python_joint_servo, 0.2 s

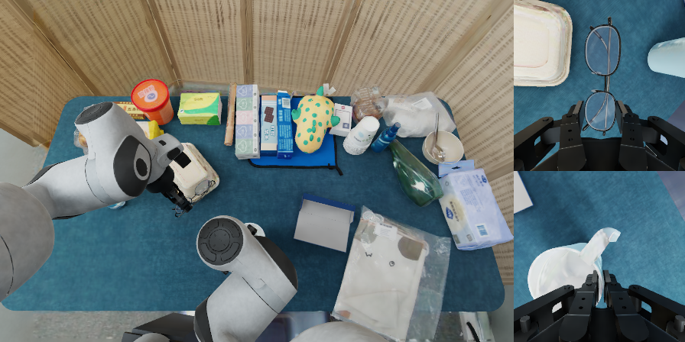R joints 22 1 24 -151 -9 152 126, 305 62 105, 6 -3 -100, -89 46 -6, 5. L joints 6 0 -2 -144 -20 129 10, 402 235 130, -20 -28 -94, -54 -77 34, 36. Camera 242 10 845, 36 5 -93, 15 -99 0
right.servo_j([0.378, 0.015, 0.425, -2.627, -0.152, 2.655, 2.200])
right.gripper.move(0.005)
left.servo_j([0.112, -0.004, -0.027, -2.520, -0.351, 2.255, 0.169])
left.gripper.move(0.036)

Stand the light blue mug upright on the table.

right.servo_j([0.371, 0.029, 0.417, -2.645, -0.205, 2.689, 2.246])
right.gripper.move(0.000)
left.servo_j([0.113, 0.005, -0.027, -2.515, -0.353, 2.255, 0.170])
left.gripper.move(0.000)
